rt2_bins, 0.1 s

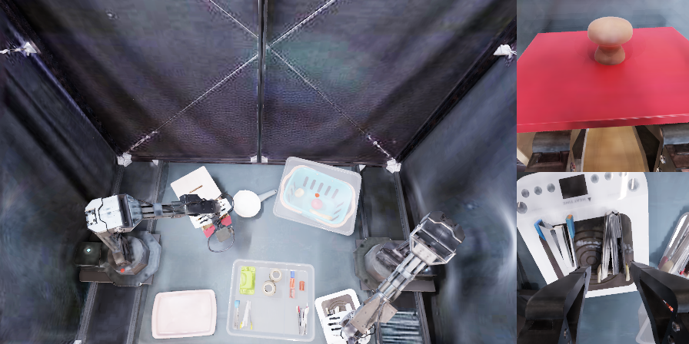R -199 -280 85, 0 0 -100, -13 99 0, 39. L 172 188 39, 17 12 -98, -56 83 0, 31. Camera -222 1 1250, 44 0 -90, 2 -100 1

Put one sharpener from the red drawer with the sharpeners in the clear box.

0 128 128 128 128 128 128 92 128 128 127 128 128 128 127
